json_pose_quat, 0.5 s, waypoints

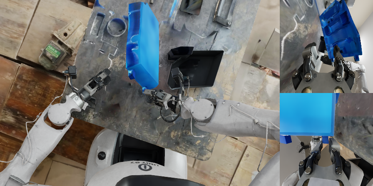R 335 7 172, 24 82 -52, -31 -45 -84, 20. L 396 178 134, 76 -60 -27, 21 -17 96, 51. Camera 280 36 1195, 5 0 -100, 11 -99 1
{"right": {"position": [0.335, 0.007, 0.172], "rotation": [0.487, -0.850, 0.201, -0.029], "gripper": 0.020}, "left": {"position": [0.396, 0.178, 0.134], "rotation": [0.544, 0.717, 0.346, 0.265], "gripper": 0.051}}

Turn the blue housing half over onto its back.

{"right": {"position": [0.351, 0.018, 0.205], "rotation": [0.554, -0.781, 0.288, 0.031], "gripper": 0.000}, "left": {"position": [0.401, 0.149, 0.129], "rotation": [0.589, 0.672, 0.420, 0.159], "gripper": 0.050}}
